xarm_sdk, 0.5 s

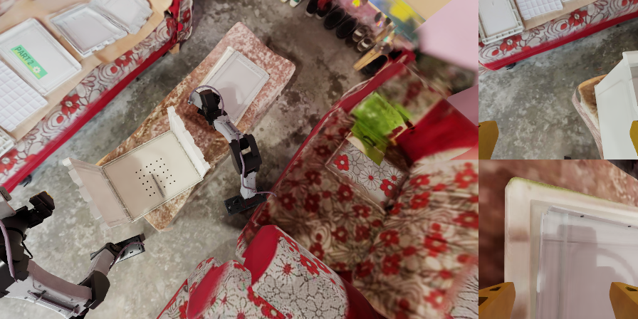R 532 -295 61, 65 -13 -75, 50 -67 55, 67. L 253 381 393, 65 9 -75, 14 -99 0, 94. Camera 78 -73 1180, 11 -23 -97, -36 -91 18
right.set_servo_cartesian([532.3, -294.6, 61.3, 143.5, -21.8, 52.2])
right.set_gripper_position(604)
left.set_servo_cartesian([253.2, 381.1, 392.7, 179.7, -41.0, 8.2])
left.set_gripper_position(850)

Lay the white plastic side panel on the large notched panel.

right.set_servo_cartesian([514.8, -272.1, 147.0, 149.1, -23.9, 50.1])
right.set_gripper_position(607)
left.set_servo_cartesian([253.2, 381.1, 392.7, 179.7, -41.0, 8.1])
